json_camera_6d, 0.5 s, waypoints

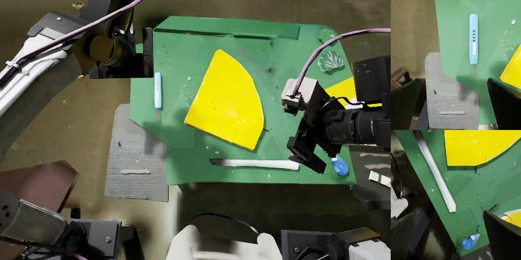R 214 17 564, -52 3 85, 43 -85 29, 87. L -155 -135 640, 2 -18 98, 100 -1 -2, 87. Camera 723, -2 -31 -95
{"right": {"position": [0.214, 0.017, 0.564], "rotation": [-0.739, -0.519, -0.430, 0.429, -0.854, 0.294], "gripper": 0.087}, "left": {"position": [-0.155, -0.135, 0.640], "rotation": [-0.012, -0.984, -0.178, 1.000, -0.008, -0.022], "gripper": 0.087}}

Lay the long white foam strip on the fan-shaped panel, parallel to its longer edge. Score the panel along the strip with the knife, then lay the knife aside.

{"right": {"position": [0.172, 0.033, 0.587], "rotation": [-0.781, -0.293, -0.552, 0.137, -0.942, 0.306], "gripper": 0.087}, "left": {"position": [-0.122, -0.143, 0.673], "rotation": [-0.053, -0.980, -0.190, 0.999, -0.052, -0.011], "gripper": 0.087}}
